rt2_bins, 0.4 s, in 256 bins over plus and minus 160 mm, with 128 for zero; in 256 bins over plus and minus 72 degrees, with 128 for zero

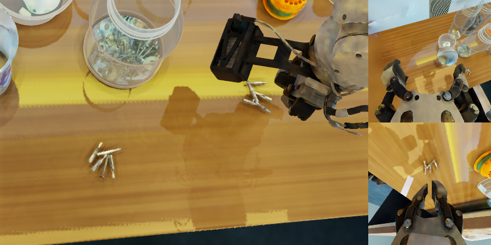R 351 -138 52, 0 0 -100, 92 -38 0, 9. L 358 335 218, 79 -24 -57, -27 -96 2, 120. Camera 138 193 847, 21 -23 -95, -5 -97 22

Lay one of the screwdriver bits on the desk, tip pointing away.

0 130 130 121 128 128 128 237 128 128 128 128 128 128 0
